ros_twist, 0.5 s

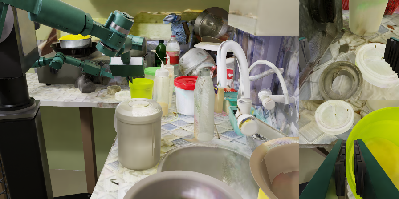R 426 214 145, 19 64 -75, 96 -28 0, 9. L 355 468 120, 93 -1 -38, 0 -100 1, 80. Camera 233 -1014 503, 22 91 -35, 97 -23 0

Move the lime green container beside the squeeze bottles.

right_twist: {linear: {x: -0.001, y: 0.000, z: -0.010}, angular: {x: 0.00, y: 0.00, z: 0.00}}
right_gripper: {position: 0.000}
left_twist: {linear: {x: 0.000, y: 0.000, z: 0.000}, angular: {x: 0.00, y: 0.00, z: 0.00}}
left_gripper: {position: 0.080}
